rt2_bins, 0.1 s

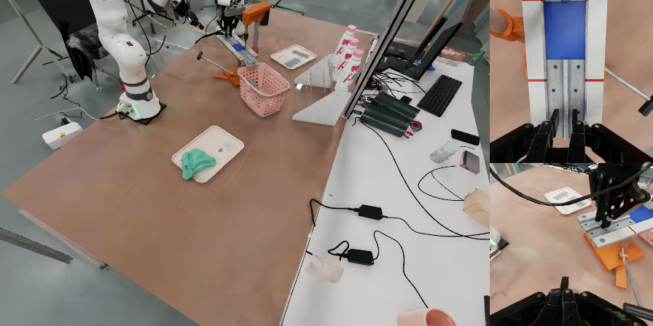R 7 49 227, 58 40 -71, 56 -83 0, 0. L 181 67 220, 0 0 -100, -55 -84 0, 23. Camera 845 -1154 858, -22 54 -81, 90 44 5

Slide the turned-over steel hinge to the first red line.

0 136 131 127 128 128 131 255 128 133 141 129 127 128 191
